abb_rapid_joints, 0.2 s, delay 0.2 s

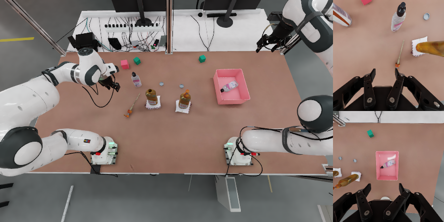R joints -3 -7 -1 -99 1 90 -6, 506 -560 471, -2 1 -100, 4 -100 -1, 89. L joints -8 -24 -9 -148 -3 123 1, 381 421 249, 0 2 -100, -26 -97 -2, 65. Camera -96 14 1051, 36 1 -93, 0 -100 -1
T_ROB_R: MoveAbsJ [-3.4,-7.3,-1.4,-99.1,1.3,90.2,-6.5], vmax, fine, tool0;
T_ROB_R: g_MoveTo 88.8;
T_ROB_L: MoveAbsJ [-8.1,-24.0,-9.1,-148.2,-2.7,123.3,0.9], vmax, fine, tool0;
T_ROB_L: g_MoveTo 64.8;

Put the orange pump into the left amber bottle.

T_ROB_L: MoveAbsJ [-11.2,-26.2,-10.4,-157.2,-5.2,131.5,2.4], vmax, fine, tool0;
T_ROB_L: g_MoveTo 65.2;
